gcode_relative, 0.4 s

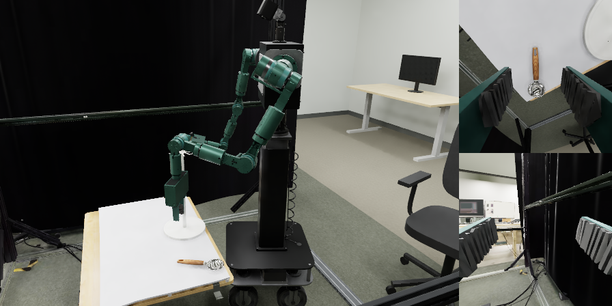R 541 -477 278, 97 0 25, 0 -100 0, 80. L 429 455 239, 0 0 -100, -22 -98 0, 49. Base. Camera 228 1690 957, -1 -94 -34, -100 1 0

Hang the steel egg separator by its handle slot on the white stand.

T1 G91 G1 X0.6 Y0.3 Z-6.7 A0.1 B-0.2 C-0.1 S80.0
T2 G91 G1 X-2.1 Y0.3 Z-8.0 A0.0 B-0.1 C-0.1 S48.3
